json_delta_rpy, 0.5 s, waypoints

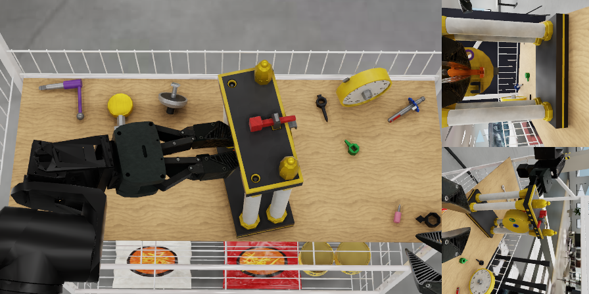R 425 -210 186, 61 72 -35, 77 -64 1, 20. L 561 8 167, 24 -93 -29, 97 24 1, 7. Camera 238 30 1025, 35 0 -94, 1 -100 0

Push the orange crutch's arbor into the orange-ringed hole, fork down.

{"right": {"position": {"x": 0.0, "y": -0.1, "z": -0.2}, "grip": 0.21}, "left": {"position": {"x": 1.5, "y": -12.3, "z": 0.1}, "rotation": {"roll": 0.0, "pitch": -0.1, "yaw": -0.1}, "grip": 0.00}}
